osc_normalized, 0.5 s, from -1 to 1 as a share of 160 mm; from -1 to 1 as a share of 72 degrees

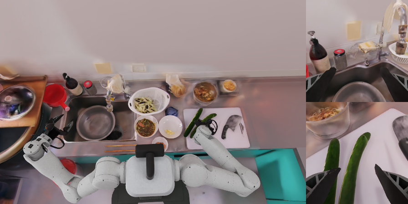R 347 -411 303, 56 -37 -74, -61 -79 -6, 67. L 358 520 457, 86 -43 -27, -45 -89 -1, 82. Camera -96 -3 1537, 45 -2 -89, -4 -100 1

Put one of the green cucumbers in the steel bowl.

[0.020, 0.134, 0.001, 0.001, -0.002, -0.011, -0.66, 0.000, 0.000, 0.000, 0.000, 0.000, 0.000, -1.00]
